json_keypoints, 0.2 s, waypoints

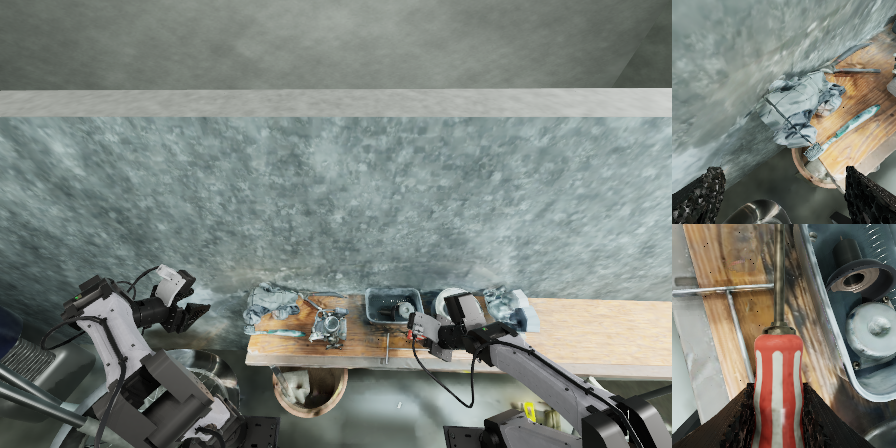R 235 -170 62, 30 45 -84, 94 -29 18, 27. L 243 418 226, 61 -44 -67, -58 -81 0, 71. Camera -88 40 869, 68 5 -73, 4 -100 -2
{"right": {"points": [199.4, -224.0, 162.8, 212.7, -163.1, 57.5, 257.2, -176.7, 65.9]}, "left": {"points": [170.1, 470.5, 306.2, 216.0, 381.1, 226.3, 269.5, 455.2, 226.3]}}

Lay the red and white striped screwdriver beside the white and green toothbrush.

{"right": {"points": [188.8, -192.8, 211.2, 213.3, -133.1, 109.5, 232.2, -138.8, 112.7]}, "left": {"points": [170.1, 470.5, 306.2, 215.8, 380.7, 226.3, 269.8, 455.6, 226.3]}}
